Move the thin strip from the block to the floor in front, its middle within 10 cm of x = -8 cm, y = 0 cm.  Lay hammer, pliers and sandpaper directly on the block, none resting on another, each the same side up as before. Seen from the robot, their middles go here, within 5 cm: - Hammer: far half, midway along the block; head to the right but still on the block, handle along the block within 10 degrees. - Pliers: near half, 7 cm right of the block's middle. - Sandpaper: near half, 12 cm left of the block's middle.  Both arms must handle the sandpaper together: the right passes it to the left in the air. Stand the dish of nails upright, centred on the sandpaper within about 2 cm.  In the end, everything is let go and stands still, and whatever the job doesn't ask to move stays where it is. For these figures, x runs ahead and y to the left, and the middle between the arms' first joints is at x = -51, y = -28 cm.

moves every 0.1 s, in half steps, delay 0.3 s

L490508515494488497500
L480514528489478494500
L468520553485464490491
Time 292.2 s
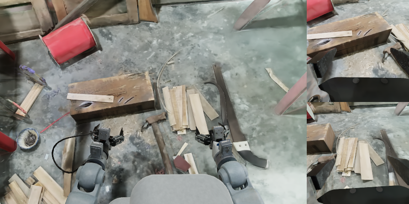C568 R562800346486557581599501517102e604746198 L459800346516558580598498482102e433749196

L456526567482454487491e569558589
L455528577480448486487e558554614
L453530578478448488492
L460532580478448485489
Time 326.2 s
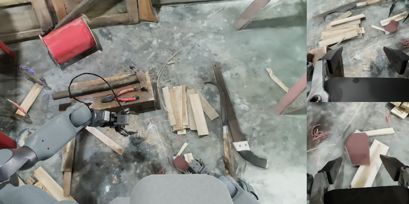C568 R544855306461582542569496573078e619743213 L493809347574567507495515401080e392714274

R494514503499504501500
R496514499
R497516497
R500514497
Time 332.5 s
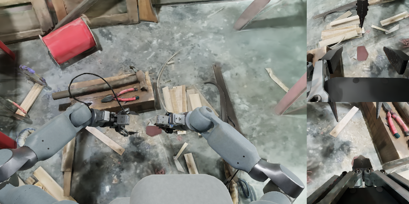C568 R505817346442579518506482598002e611745270 L493809347574567507495515401080e392714274

R521612519485500487533
R524618519485500487524
R525608517485500487530
R525598517486502488519
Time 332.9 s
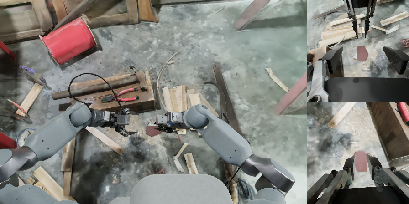C568 R507837349447584509503491600038e601746276 L493809347574567507495515401080e392714274

R518570516492502491518
R517552509493502493510
R511526503496500496506
R506510503
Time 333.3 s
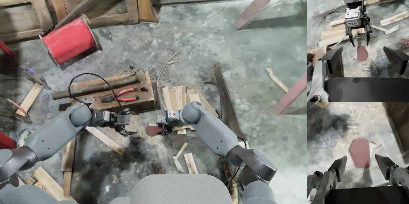C568 R510854351452588502502499600065e592747283 L493809347574567507495515401080e392714274

hold
hold
hold
hold
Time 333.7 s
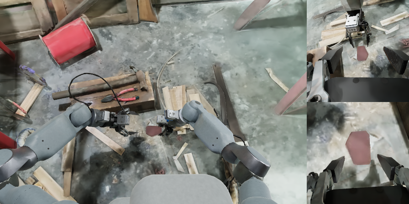C568 R511856352454589501502500600069e588747285 L493809347574567507495515401080e392714274

R497504500500492503500
R496510499499486504500
R500510500499490501500
R501512501500490500500
R497514500500484503500
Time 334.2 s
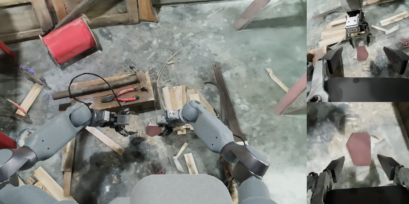C568 R510856351452588498497500600069e586746286 L493809347574567507495515401080e392714274

R499510501499488501500
R504512504499494499500
R501514501500492500500
R499512499
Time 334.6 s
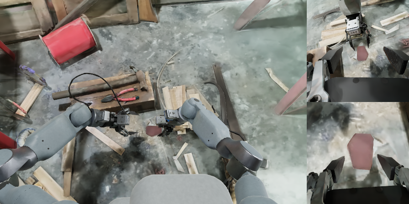C568 R509858351451587494488500599069e581745290 L493809347574567507495515401080e392714274

R506510500
R506508500
R501506501
R499504501e496492510
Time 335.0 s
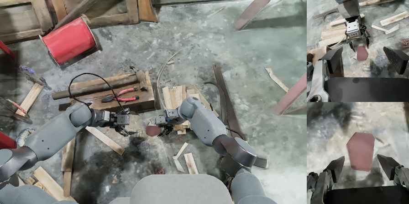C568 R510861351451587492484501599069e577743292 L493809347574567507495515401080e392714274

R500506503e497492511
R506508500
R507508502
R500500500
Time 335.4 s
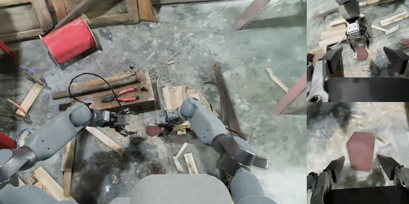C568 R509861351450586492484500599069e577743293 L493809347574567507495515401080e392714274

R500500500500500500500
hold
R503502500
hold
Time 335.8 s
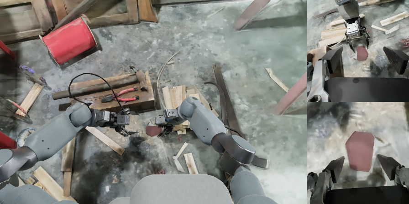C568 R508861352451587492484500599070e576742294 L493809347574567507495515401080e392714274

hold
R500502500500500500495
R500500500500500500495
R500500500500500500495
R501502499500500500492
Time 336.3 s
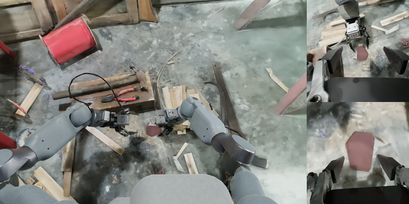C568 R509861351450586492484500599069e576742294 L493809347574567507495515401080e392714274

R501502499500500500492
R501502499500500500492
R503502500500500500492
R503502500500500500492
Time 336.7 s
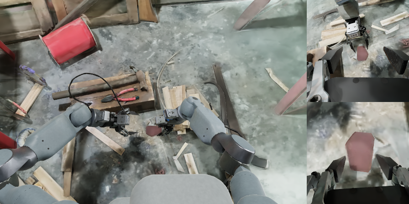C568 R508861351450586491483500599061e576742294 L493809347574567507495515401080e392714274

R503504500501502499492
R503504500501502499492
R503504497500500500492
R504504496499500499495
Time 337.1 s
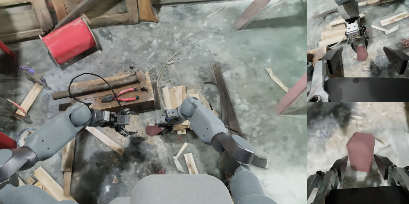C568 R508861352450586492484500599054e576742294 L493809347574567507495515401080e392714274

R504504496499500499495
R504504496499500499506
R504504496
R504504496
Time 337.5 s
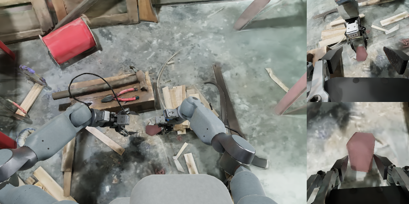C568 R508861352450586492484500599054e576742294 L493809347574567507495515401080e392714274

R504504496
R504504496
R504504496
R504504496
R504504496
R504476496 L504522507496502499500
R504446496 L508544514492504497500
R497420500 L514566523486504497500
R486410503 L511578526483506497500
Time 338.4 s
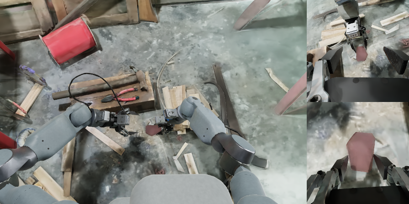C568 R510858351451587491484501599054e581742293 L493812347575566504494513401080e396717277

R487420501 L508582528483506497500
R491430503 L504584533484504498500
R494458503 L500568528489502500500
R496480504 L497552523492500500500
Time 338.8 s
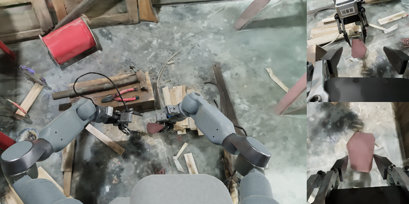C568 R509845351451587491484501599054e590741292 L497824350577564494489503401080e407724285

R499496501 L491528514
L496510510
hold
hold
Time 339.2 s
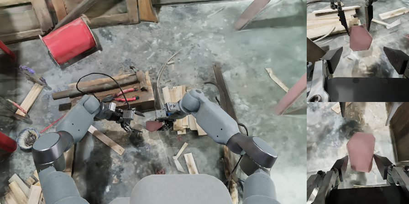C568 R509840351451587492484500599054e593740291 L497834354577563489488497401080e422730292

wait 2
L521506496
L540514492
L550524491500502500500
L545530489
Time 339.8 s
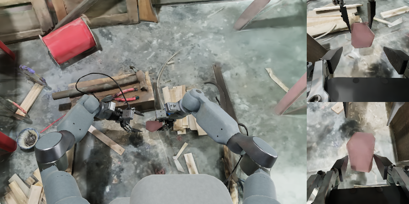C568 R509840351451587491484500599054e593740291 L497834355577563489488497401080e424731292

L533530493
L523528495
L511516497500500503460
L503508497500500503460
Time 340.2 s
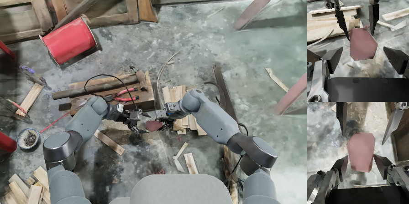C568 R509840351451587491484500599054e593740291 L507838353578562489487497401080e429734293

L499502499500500500460
L497502500500500500460
L497502500500500500460
L497502500500500500460
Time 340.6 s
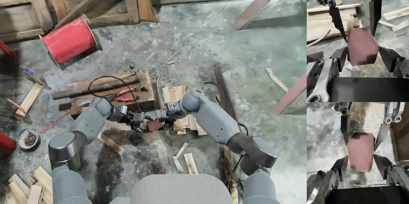C568 R509840351451587491484500599054e593740291 L509840353577563488487497401061e432735294

L497502500
hold
hold
hold
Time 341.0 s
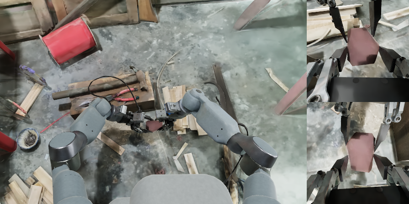C568 R509840352451587492484500599054e593740291 L509840353577562488487498401061e432735294

hold
R499500499500500500525
R499500499500500500525
R499500499500500500519
R501500499500500500505
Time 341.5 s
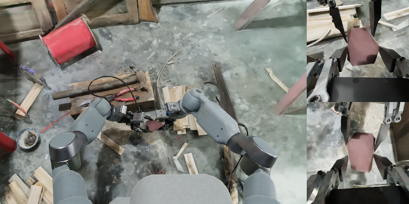C568 R509840352451586492484500599066e593740291 L508841353577563489487497401061e432735294

hold
hold
hold
R513480502 L482484504500496500490
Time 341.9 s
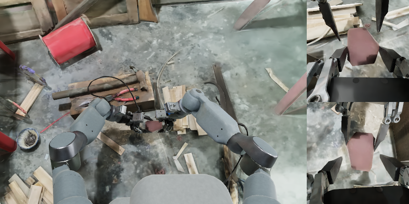C568 R509839351451587491484501599078e595739291 L508840353577562489488497401061e428734292

R524460505 L460468508500492500490
R538430511501500501509 L423462521500480500490
R544408513501500501509 L406460530500470500490
R546404516503500500517 L391466528500464500490
R541410516503500500513 L388472525501462499490
R528432512501498501513 L389476526501462499490
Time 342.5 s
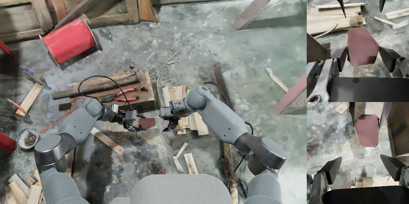C568 R517829352451587491484502599084e602736290 L494834357577563499501497400061e417730288

R521450510501498501507 L385476528500462500490
R508474506 L384476529500460500490e449486438
R501490504 L382478531500460500490e454488438
L384478529501460499490
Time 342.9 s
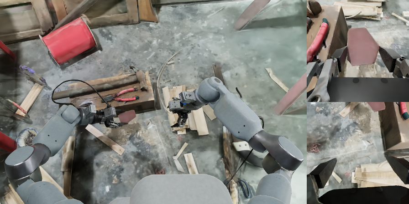C568 R524815354451587491484501599100e610732290 L466829365574563523532497405061e401725275

L382478533500458500490
L378484532500458500490
Re507488504 L381488532500460500490
Re508488506 L399512531500468500490
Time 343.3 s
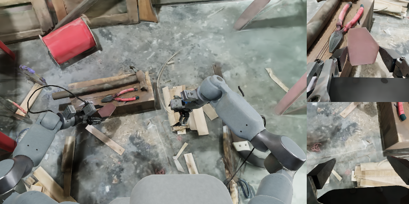C568 R524815354451587491484501599101e611730290 L442824372564563544558497419061e393722266

R506500500 L416530534500474500490
L456542526500486500490
L484544518
L496538515
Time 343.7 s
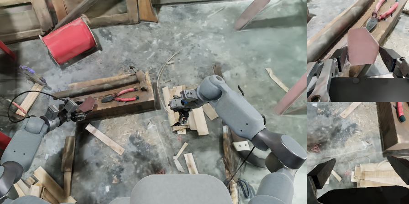C568 R524814354451587491483500599101e611730291 L423827379554563556574497433061e393723265

L496534515
L494520508
L496506504
hold
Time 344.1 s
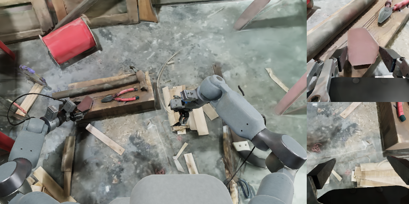C568 R524814354451587491483501599101e612729290 L422834381553563556574497433061e398727268

hold
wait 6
L500502500500500500519
L500502500500500500519
L500502500500500500516
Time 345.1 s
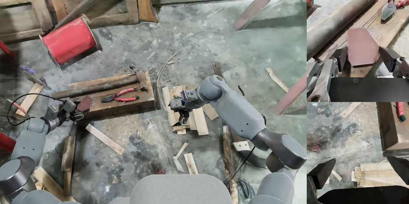C568 R524814354451587491484501599101e612729291 L421835381553563557574497433061e400728270

L504500499500500500505
L504500499
hold
L496500499
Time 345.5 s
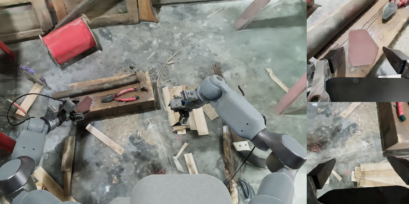C568 R524814354451587491484501599101e612729291 L422835382553563557575497434078e400728270

L489474491
L485448484
L457438464501504510500
L446444447503508520500
